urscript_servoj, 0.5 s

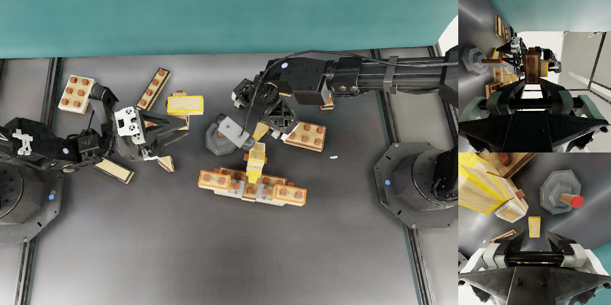R joints -23 16 16 1 58 -69, 155 -99 48, -1 0 -100, 69 72 0, 50. L joints 13 0 63 -1 -65 -90, 94 74 183, 25 -97 2, 1 2 100, 31. Camera -120 -7 704, 29 -2 -96, -3 -100 1
servoj([-0.4030, 0.2849, 0.2741, 0.0116, 1.0130, -1.2112]) # right
rq_move(43) # right
servoj([0.2296, 0.0082, 1.1007, -0.0150, -1.1318, -1.5783]) # left
rq_move(126) # left

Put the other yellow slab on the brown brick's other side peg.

servoj([-0.4039, 0.2849, 0.2788, 0.0127, 1.0130, -1.2171]) # right
rq_move(42) # right
servoj([0.2401, 0.0225, 1.1275, -0.0188, -1.1186, -1.5813]) # left
rq_move(255) # left
